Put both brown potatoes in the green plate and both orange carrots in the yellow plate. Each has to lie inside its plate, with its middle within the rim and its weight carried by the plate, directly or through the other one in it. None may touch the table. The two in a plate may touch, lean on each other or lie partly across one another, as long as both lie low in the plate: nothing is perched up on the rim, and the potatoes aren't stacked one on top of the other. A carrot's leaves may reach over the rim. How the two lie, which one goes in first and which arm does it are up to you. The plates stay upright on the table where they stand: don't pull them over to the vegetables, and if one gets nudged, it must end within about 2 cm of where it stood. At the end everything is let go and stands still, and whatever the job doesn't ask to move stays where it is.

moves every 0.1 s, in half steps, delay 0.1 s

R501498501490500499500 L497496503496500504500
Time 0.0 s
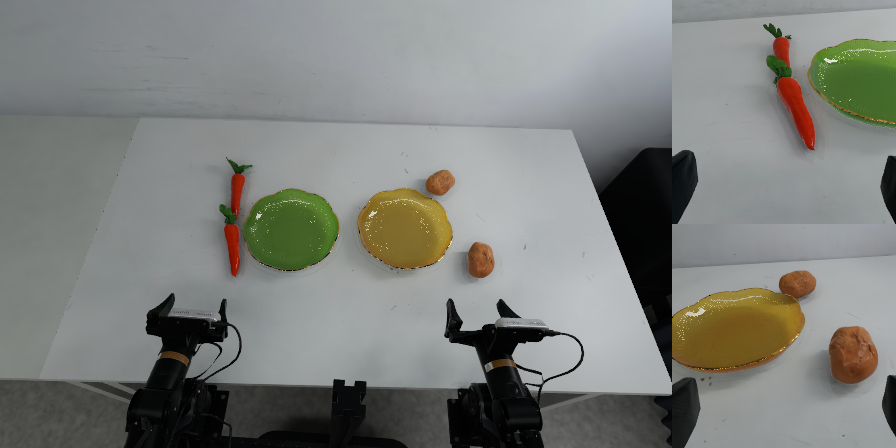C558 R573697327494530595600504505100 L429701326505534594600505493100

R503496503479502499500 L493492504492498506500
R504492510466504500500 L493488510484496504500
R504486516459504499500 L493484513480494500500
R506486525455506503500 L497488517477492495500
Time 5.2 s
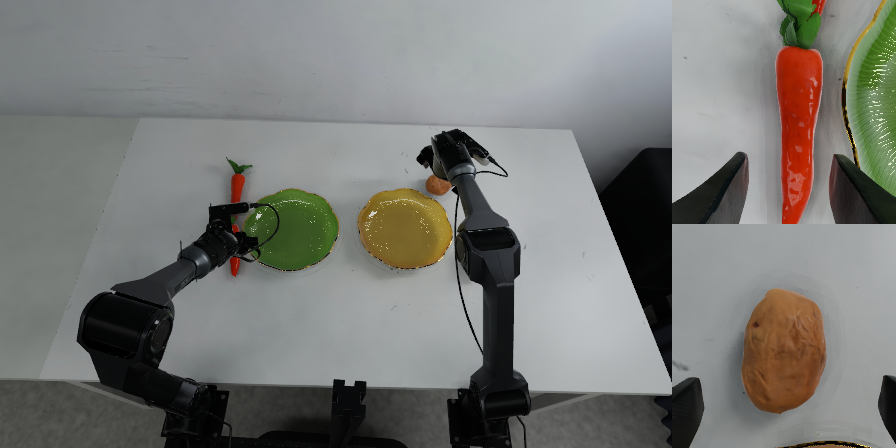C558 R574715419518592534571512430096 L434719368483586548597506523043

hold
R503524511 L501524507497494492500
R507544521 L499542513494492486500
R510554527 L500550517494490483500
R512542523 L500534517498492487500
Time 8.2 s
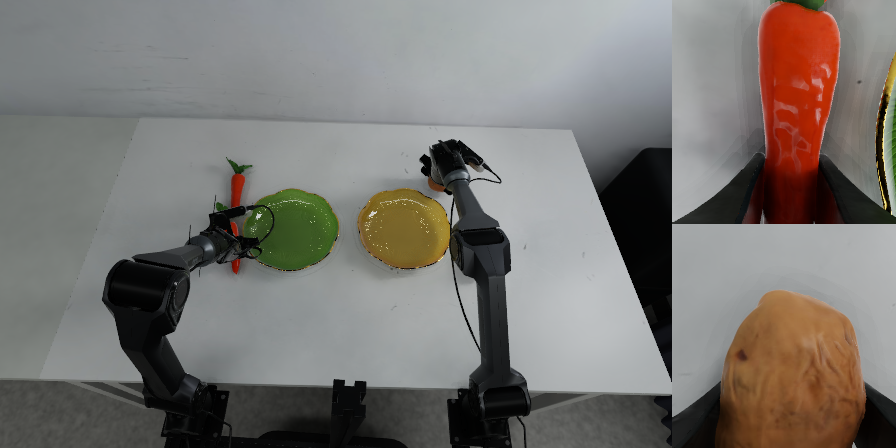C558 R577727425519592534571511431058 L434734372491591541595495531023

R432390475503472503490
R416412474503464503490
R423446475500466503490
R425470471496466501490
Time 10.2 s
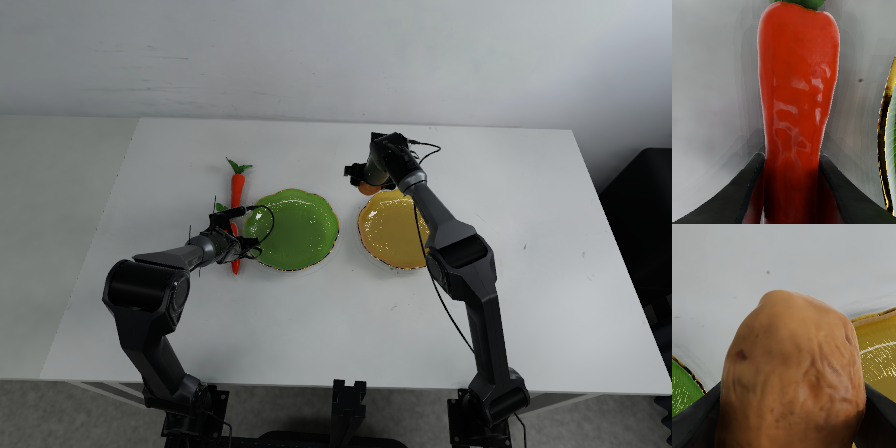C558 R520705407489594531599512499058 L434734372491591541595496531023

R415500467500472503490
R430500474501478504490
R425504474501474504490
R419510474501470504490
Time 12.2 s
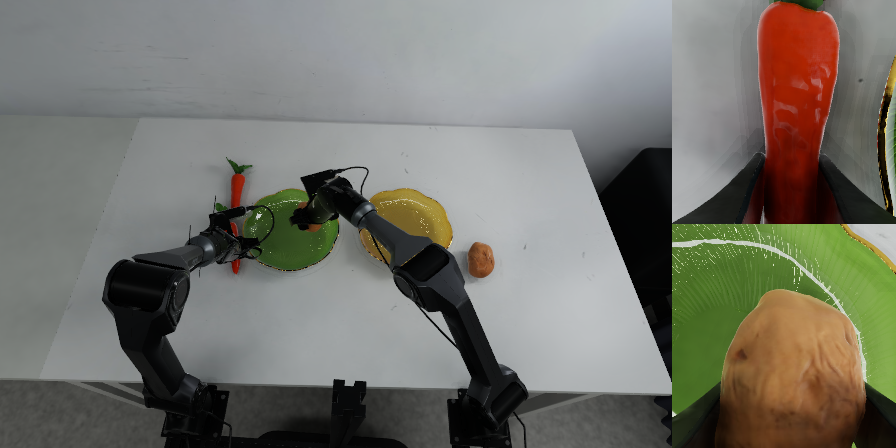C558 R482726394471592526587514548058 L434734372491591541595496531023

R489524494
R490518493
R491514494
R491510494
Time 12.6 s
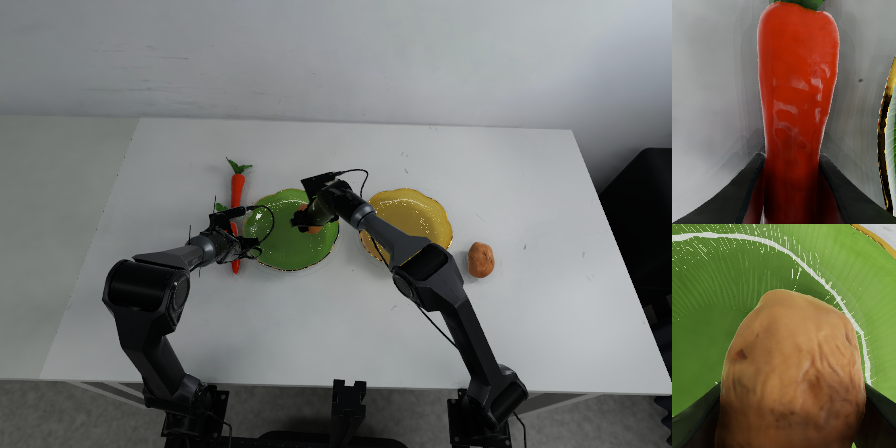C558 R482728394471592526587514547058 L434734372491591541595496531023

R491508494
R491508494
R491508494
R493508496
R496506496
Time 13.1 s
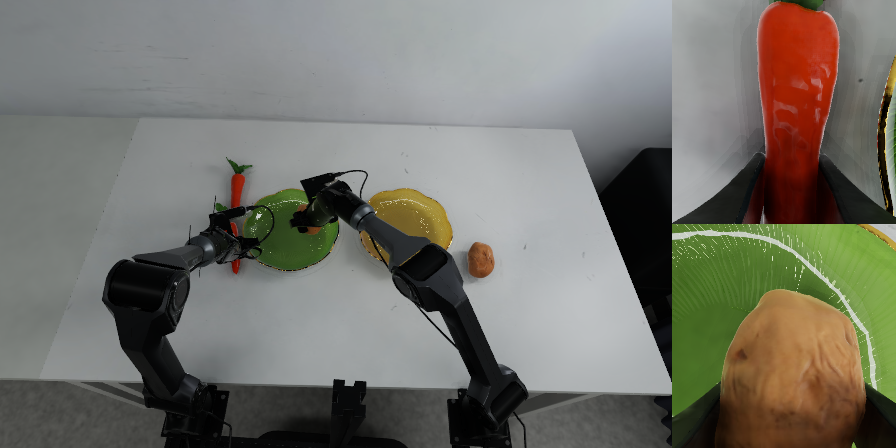C558 R482729394471592526587514547058 L434734372491591541595496531023

R499504499
hold
hold
hold
R500498500500500500516
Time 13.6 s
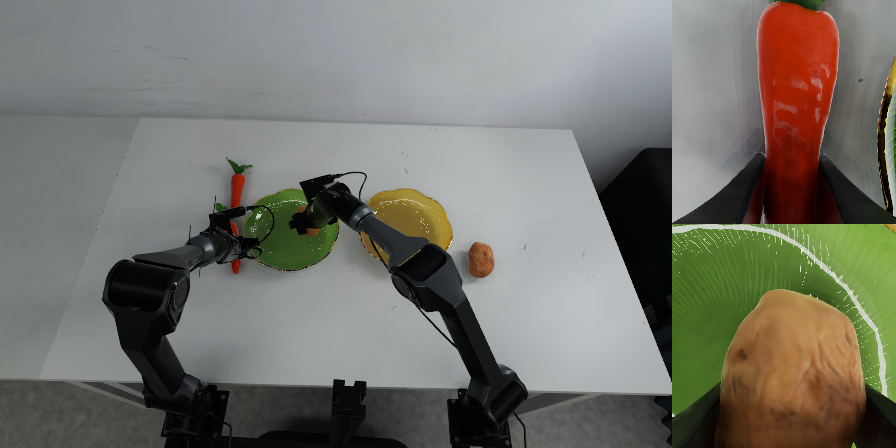C558 R481730393471592525587515548058 L434734372491591541595496531023

R500498500500500500516
R500498500500500500513
hold
hold
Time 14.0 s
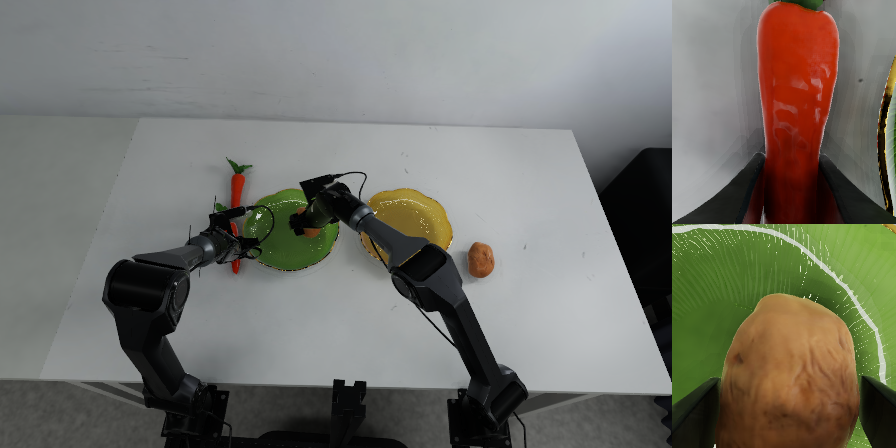C558 R481730393471592525587515548072 L434734372491591541595496531023

hold
R503474500 L503470500
R507448501 L503440500
R528420497499504499500 L508400500499508499490
R548398494499510499500 L514376503496514499490
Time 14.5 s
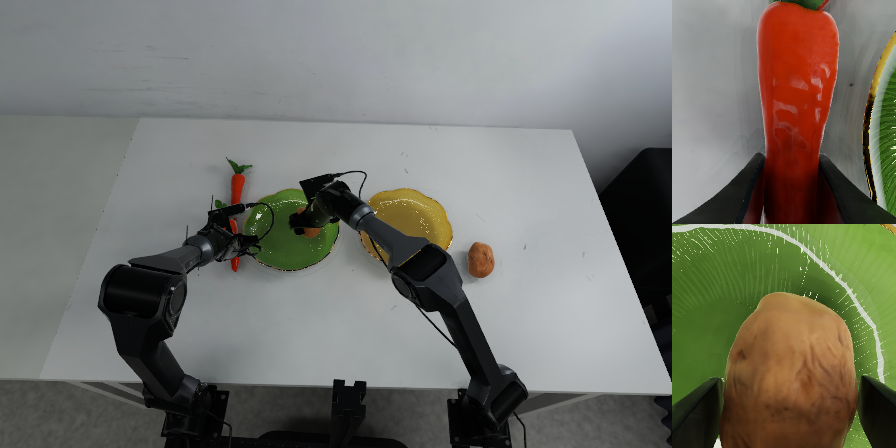C558 R482728393471593524587514548072 L434729372491590542595495530023

R571414491499520496500 L527396501494526497490
R588442488497530494500 L538424501494532497490
R582476485494528492500 L538456498494530497490
R588492485494526492505 L554470502496530499490
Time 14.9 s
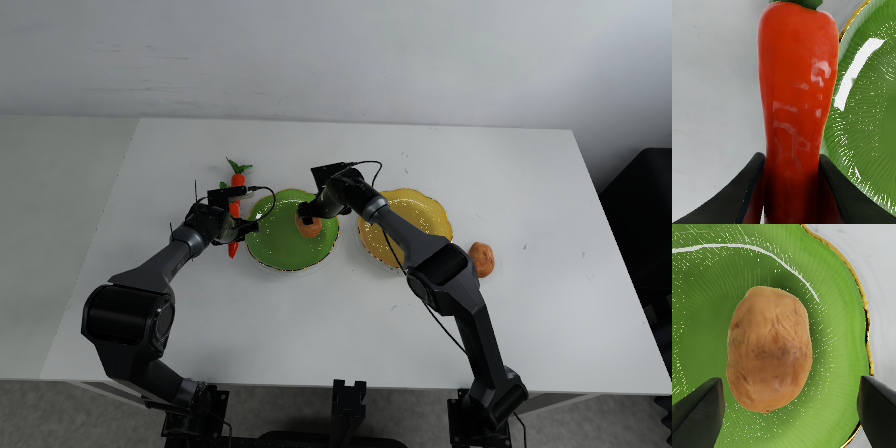C558 R490715390474593525591515539072 L438714373497591541598496517023

R592492483497524492505 L568474508496532499490
R590490485499524493500 L575476509497532497490
R586488489500522494500 L584484509497532497490
R585488491501520496500 L591492508497528497490
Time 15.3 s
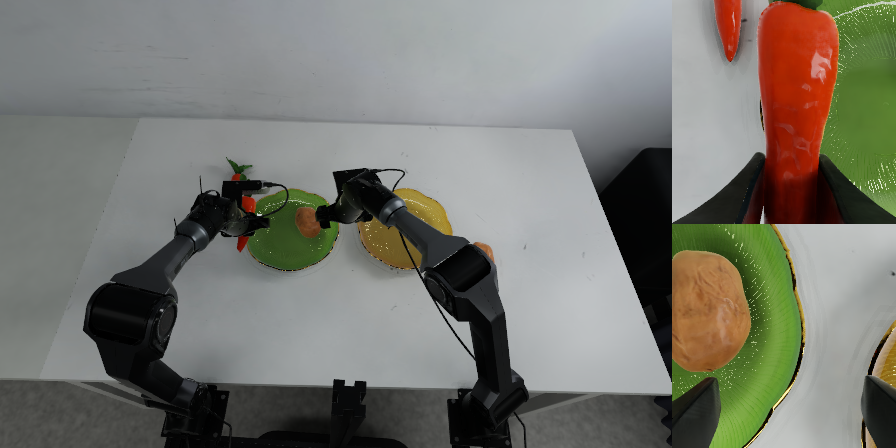C558 R503715386481595524596512527077 L447710375504591540600495501023

R588490488503520494500 L598496509497528497490
R565492494504514496500 L572496506496520499490
R565492494503514497506 L572498506496518499490
R571492491501514496506 L578498506497518497490
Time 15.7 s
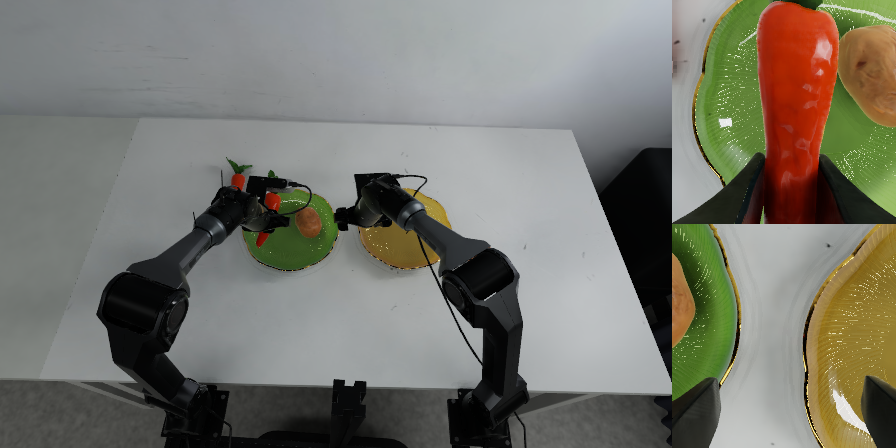C558 R515714383485596525598510518078 L459709377510591539599495487023

R582492485501516496500 L592498509497520497490
R565492491503512494500 L571498505497516497490
R565492491504512496500 L572500503499516499490
R571494488504512496500 L579500505499516499490
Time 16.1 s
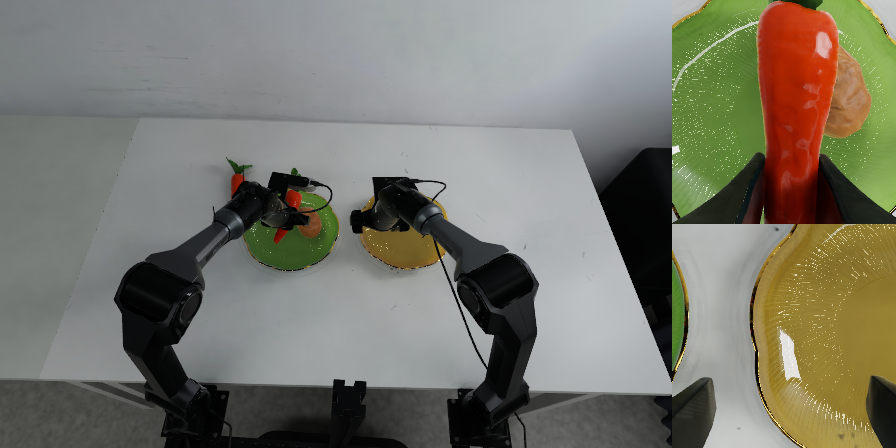C558 R525714381489596525599509512082 L471709379514591538597494478023

R582494485501514496500 L593500508499520499490
R564494492501510496500 L571500505499514499490
R565494491503510497506 L569500504499514499490
R572496487504512496506 L576500505499516499490
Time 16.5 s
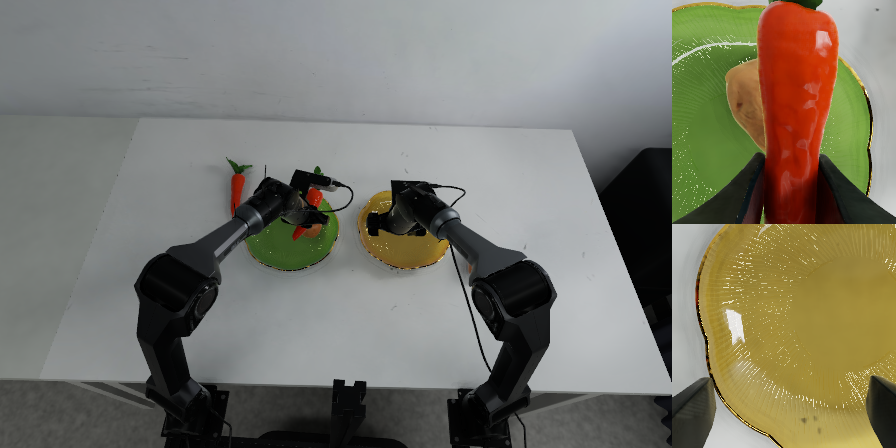C558 R535713378491596526600508505084 L482709380518591537595494470023

R582496482503512494500 L591500508500518497490
R564496489503508494500 L571500502499514499490
R564496489503508494500 L571502502499514499490
R571496485503510494500 L578504503499516499490
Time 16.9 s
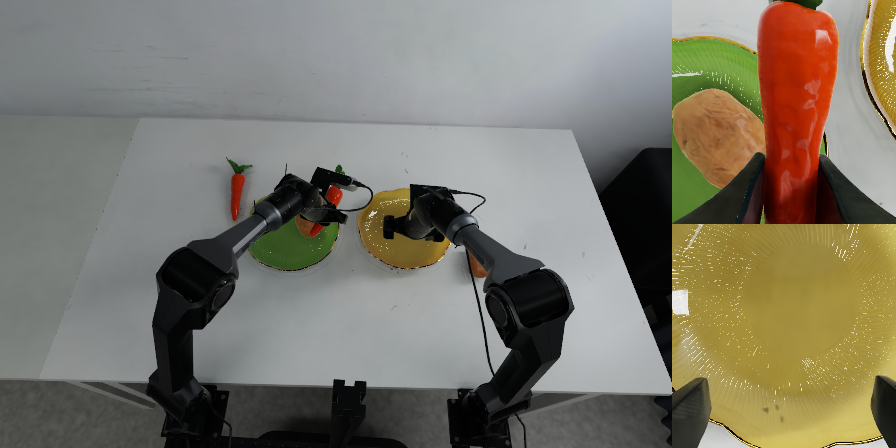C558 R545713375494596526600507499088 L493710383521590537592494462023

R582496482503512494500 L592504506500520497490
R564496487503508494500 L571502499499516499490
R564496487503508494505 L572504498499516499490
R569498484503510494505 L578506501501518499490
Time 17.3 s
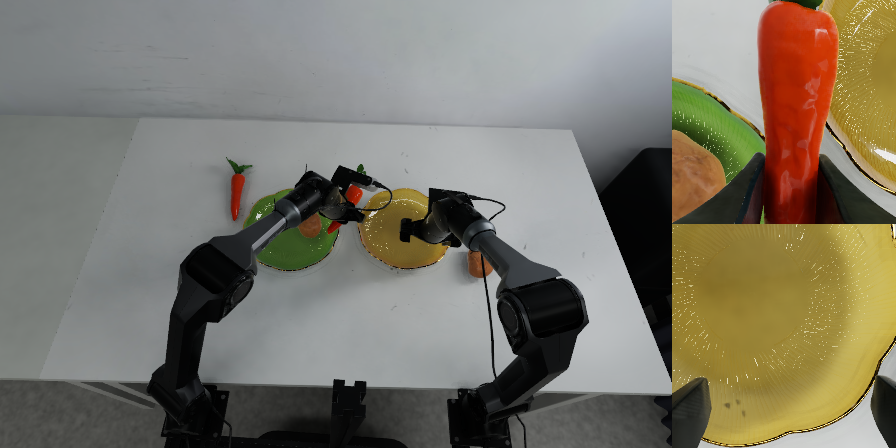C558 R555713372497596527600505493089 L505711385525590536589494454023

R583498481503512494500 L592508503503522497490
R564498487503508494500 L572506498500516497490
R564498487503508494500 L572510498500516497490
R569498484503508494500 L576514499500518497490
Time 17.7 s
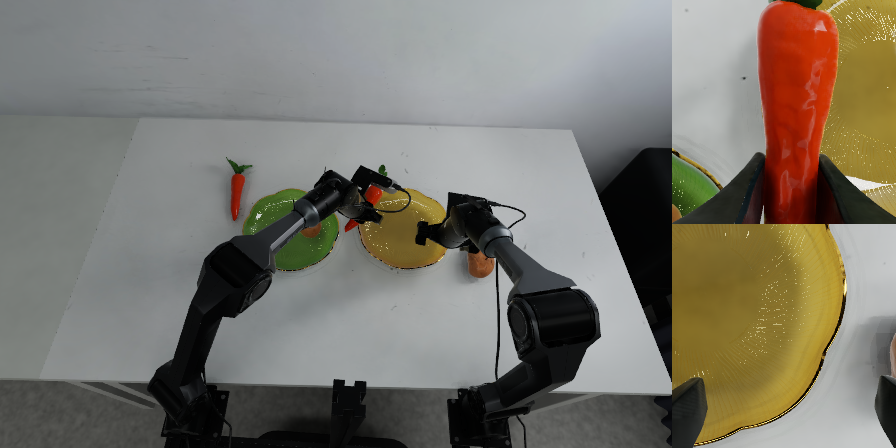C558 R565713370500596528599504487092 L516712387529589535584494446023

R582498479501510493500 L589518503503522497490
R562498482503508494500 L568514496501518499490
R562500482501506496500 L559528494500514497490
R565500482501504496500 L555538495500512497490
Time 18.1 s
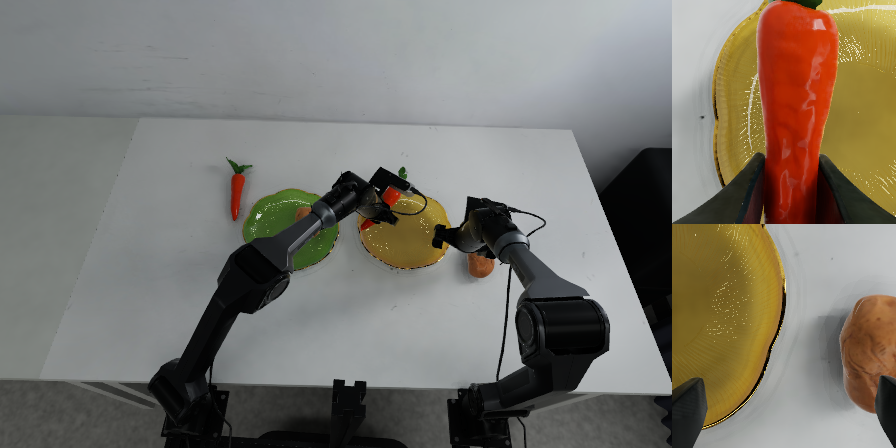C558 R575714367503596528598503481092 L527716389533588535579495439023

R568502482501504496500 L557544497500510497490
R558502484 L552540495500510497490
R545504488 L540532494500506497490
R534506491 L527526493
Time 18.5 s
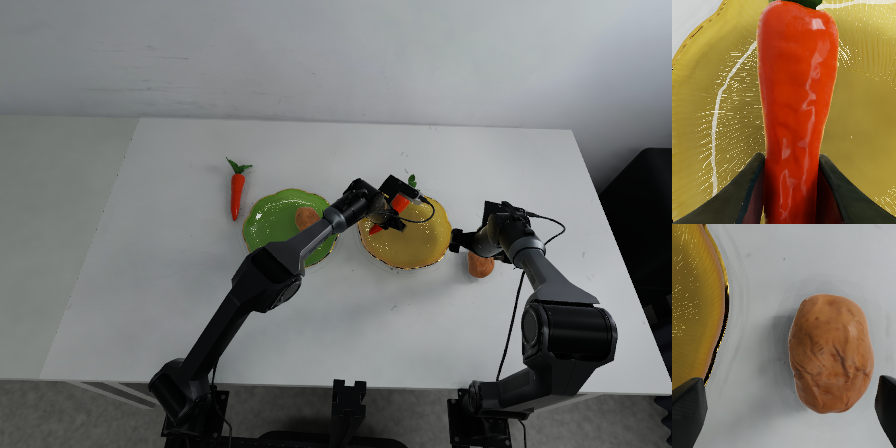C558 R585714365505596528598501479092 L533724389534588533576495435023

R527508493 L518520493
R521508493 L517516494
R520508494 L515516493
R517508494 L515518493
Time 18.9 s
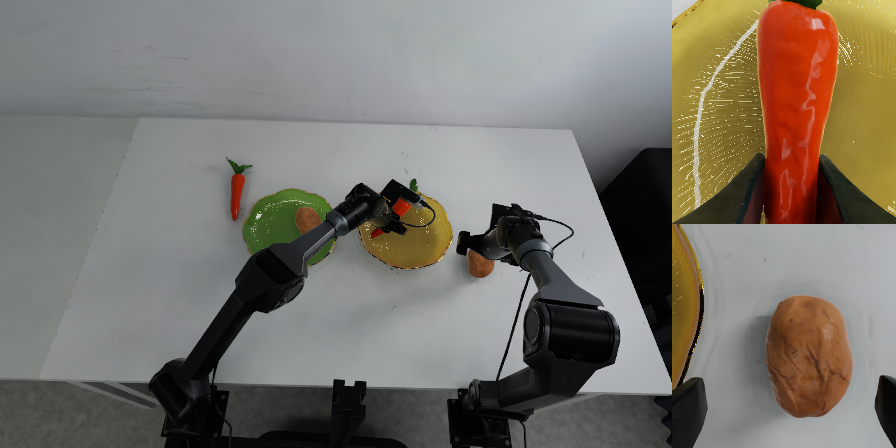C558 R589715364505596529598501480092 L534728390534588533576495435023

R517508494 L515518493
R517510494 L517518491
R514508494 L515514490499502499490
R510508496 L515508490
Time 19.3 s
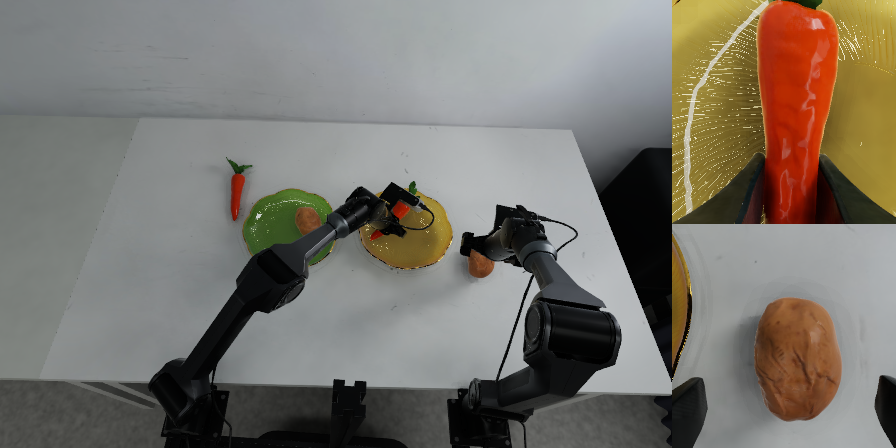C558 R591716364505595530598501480092 L534731390534588533576495435023

R506508494 L514502491
R506508494 L514496491
R506508494 L514492494
R506508494 L514492494
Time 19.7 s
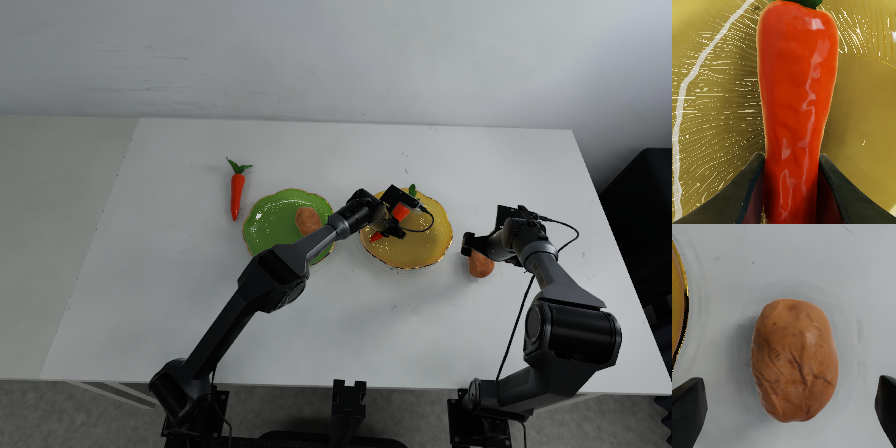C558 R592716364505595530598501480092 L535733389534588533576495435023

R504506496 L513494493
R500504497 L507498493
R501502499 L503500494
R500502500
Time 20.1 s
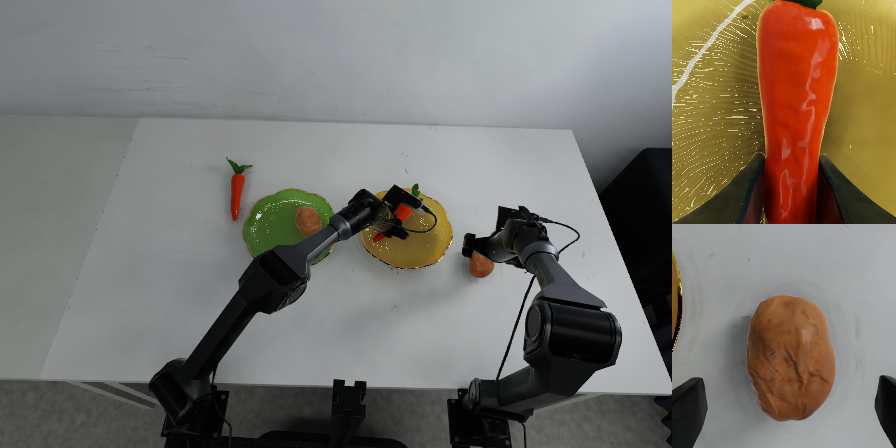C558 R592716363505596529598501479092 L536732389535588533575494434023

hold
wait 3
L500500500500500500516
L499500501500500500516
L499500501500500500513
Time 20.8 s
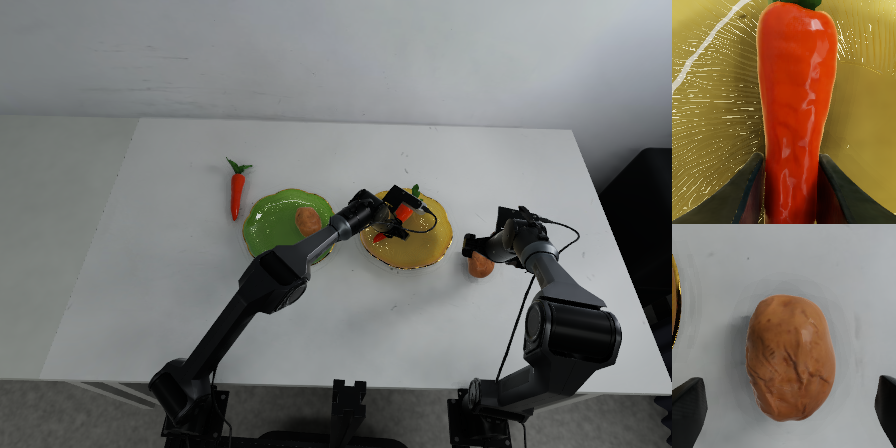C558 R592717363505596529598501479092 L536732388535588533575494434031

hold
hold
hold
R501514504 L492470503
R501530507 L486442506
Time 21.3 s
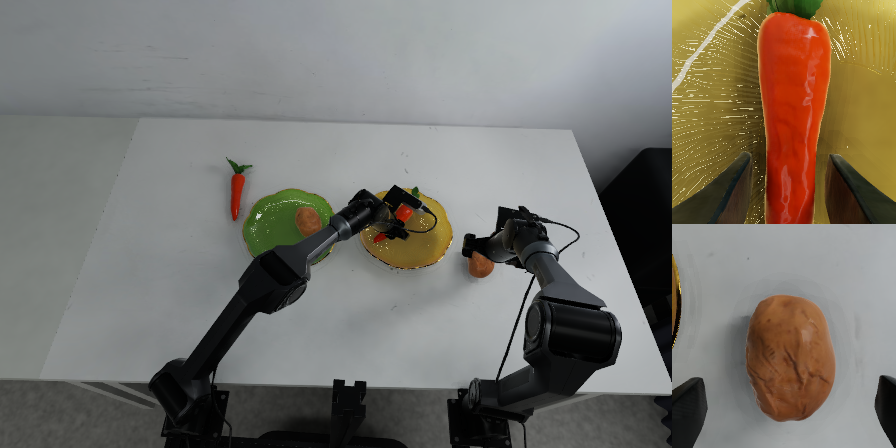C558 R592717363505596529598501479092 L536732388535588532575494434038

R503536508 L466426509
R503534508 L449420515
R504530510501498499500 L432424521
R503520508 L448454516
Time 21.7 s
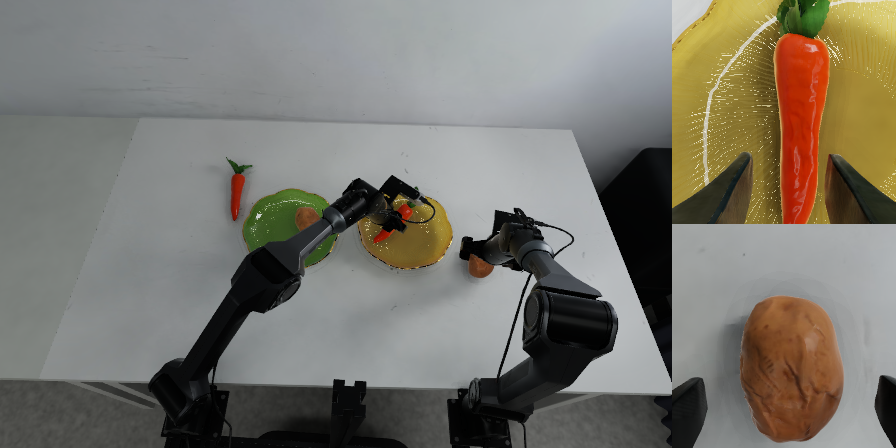C558 R592722364505596529598501479092 L532721389536588532575494434038

R501518507 L441470515497496503500
R503518506 L431478513497492503500
R503522506500496500500 L418474512496488504500
R501518504 L436476513499490501500
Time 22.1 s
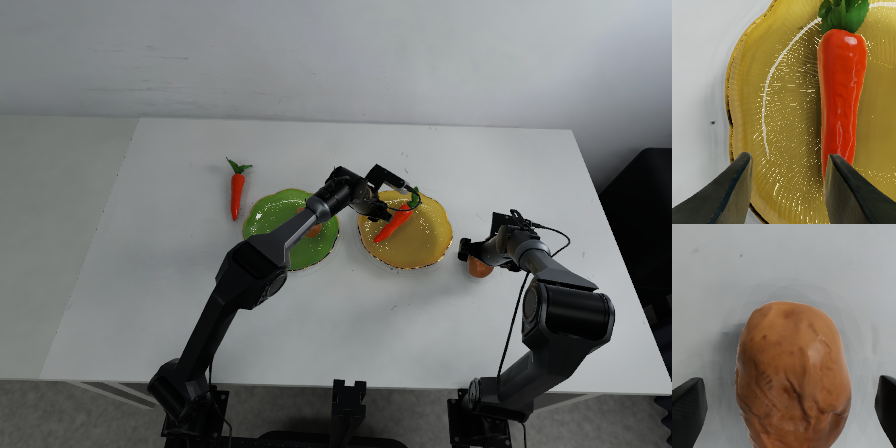C558 R593726365505596529598502480092 L522716391534588532577494436038

R503514503 L437478519501486501500
R503514503 L429482518500482503500
R504516504 L418482521500478503500
R503512503 L437484522501482501500
